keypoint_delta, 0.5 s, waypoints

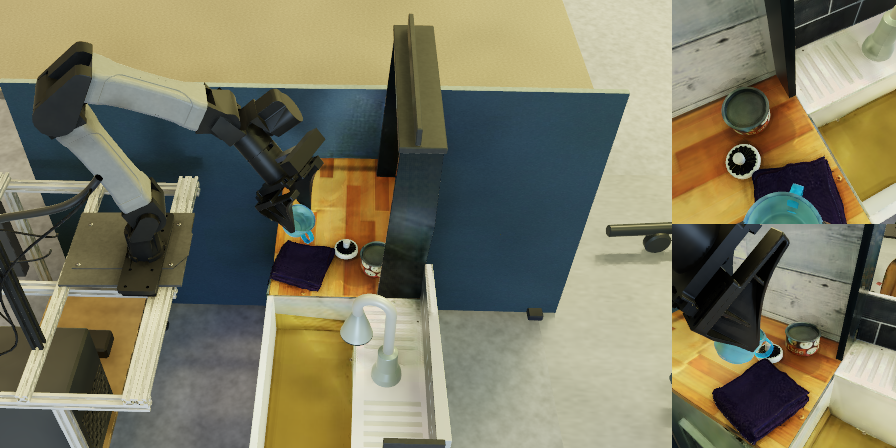R -68 971 970, 61 74 -29, -47 4 -88, 55. Camera 1184, 0 71 70, 100 0 0

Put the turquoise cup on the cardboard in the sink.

R531483378437543541399565587
